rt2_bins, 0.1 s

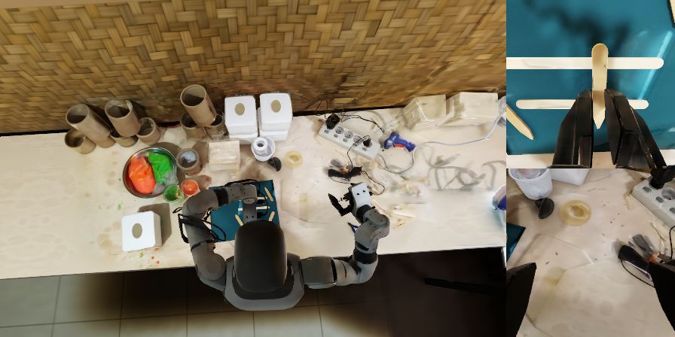R 241 -275 200, 74 33 -59, 38 -92 -4, 82. L 246 37 21, -1 0 -100, -3 100 0, 9. Camera 45 23 1089, 30 0 -95, -3 -100 -1

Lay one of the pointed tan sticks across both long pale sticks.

0 128 128 128 128 128 128 0 128 127 129 128 128 127 255
